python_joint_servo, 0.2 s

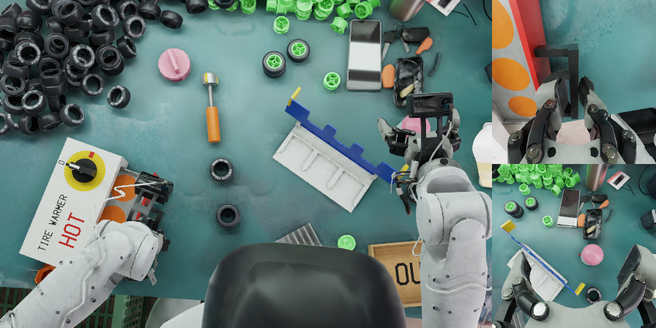R joints -88 -75 92 -125 -74 0 64, 459 -251 229, 80 11 -59, 14 -99 0, 120. L joints 97 -47 -59 -123 59 26 -73, 226 225 44, 17 -4 -98, -27 -96 0, 11. Camera 167 31 1299, 17 1 -99, 7 -100 0
right.servo_j([-1.543, -1.307, 1.598, -2.189, -1.292, 0.002, 1.125])
right.gripper.move(0.120)
left.servo_j([1.691, -0.815, -1.036, -2.145, 1.038, 0.460, -1.267])
left.gripper.move(0.011)

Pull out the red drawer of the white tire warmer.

left.servo_j([1.657, -0.834, -0.965, -2.154, 1.069, 0.508, -1.284])
left.gripper.move(0.000)
